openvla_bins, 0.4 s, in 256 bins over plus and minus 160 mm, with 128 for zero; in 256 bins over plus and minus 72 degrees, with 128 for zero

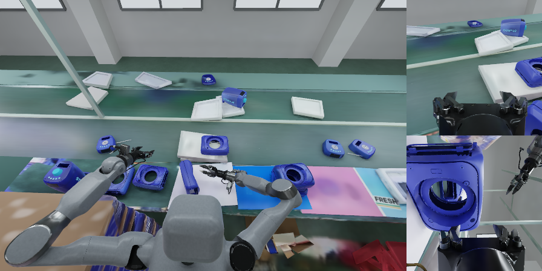R -18 236 1162, -95 -22 22, -2 -65 -76, 69. L -360 86 1058, 25 -22 94, 95 23 -19, 88. Camera 1191, -1 -65 -76

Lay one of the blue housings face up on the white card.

111 134 125 128 128 129 197 128 128 128 128 128 128 255
